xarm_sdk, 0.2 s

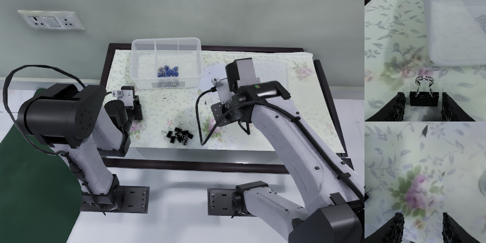R 261 -135 105, 28 11 -95, 37 -93 0, 37. L 363 190 12, 90 -1 -43, -1 -100 0, 36. Camera 6 -13 662, 38 1 -93, 3 -100 0
right.set_servo_cartesian([260.6, -135.0, 105.0, -179.8, -17.4, 21.6])
right.set_gripper_position(332)
left.set_servo_cartesian([362.9, 189.8, 12.2, 180.0, -64.7, -0.4])
left.set_gripper_position(322)

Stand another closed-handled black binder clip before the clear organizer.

right.set_servo_cartesian([257.5, -104.8, 103.0, -178.8, -11.0, 31.3])
right.set_gripper_position(323)
left.set_servo_cartesian([364.2, 190.1, 19.2, 179.8, -65.2, -1.1])
left.set_gripper_position(328)
